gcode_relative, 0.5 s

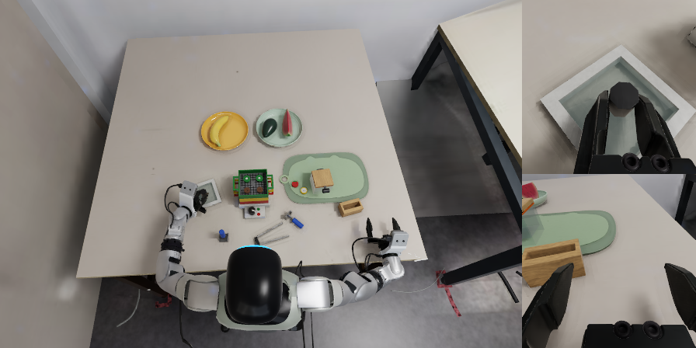R 269 -420 55, 100 2 -7, 2 -100 -6, 82. L 388 214 23, 79 -35 -49, -41 -91 0, 22. Camera -99 -18 1095, 47 1 -88, 1 -100 -1

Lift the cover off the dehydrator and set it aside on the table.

T2 G91 G1 X1.0 Y-0.5 Z1.4 A0.0 B0.0 C0.0 S0.0
